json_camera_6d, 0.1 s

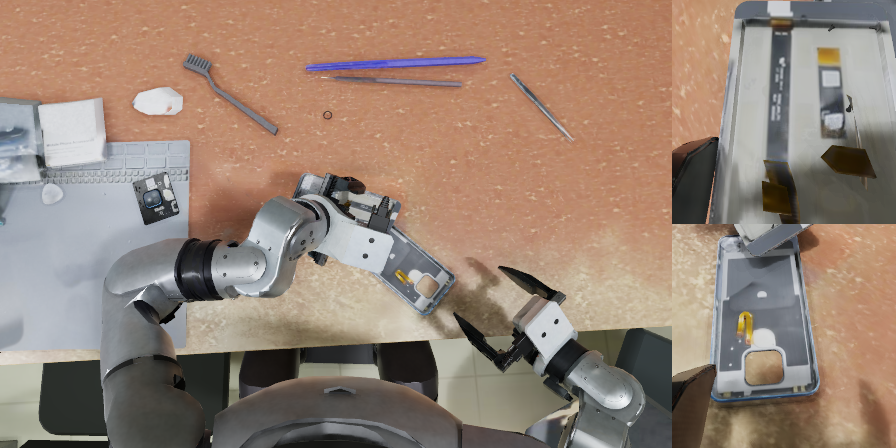R 190 92 604, -59 -52 62, 72 -69 11, 81. L 16 -12 626, 40 -8 91, -38 89 24, 74. Camera 703, -1 -15 -99
{"right": {"position": [0.190, 0.092, 0.604], "rotation": [-0.371, -0.510, -0.776, 0.719, -0.687, 0.108], "gripper": 0.081}, "left": {"position": [0.016, -0.012, 0.626], "rotation": [0.835, 0.444, -0.326, -0.381, 0.893, 0.240], "gripper": 0.074}}

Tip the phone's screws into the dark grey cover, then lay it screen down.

{"right": {"position": [0.190, 0.092, 0.604], "rotation": [-0.371, -0.511, -0.775, 0.720, -0.686, 0.108], "gripper": 0.081}, "left": {"position": [0.022, -0.013, 0.622], "rotation": [0.806, 0.525, -0.273, -0.451, 0.843, 0.293], "gripper": 0.060}}
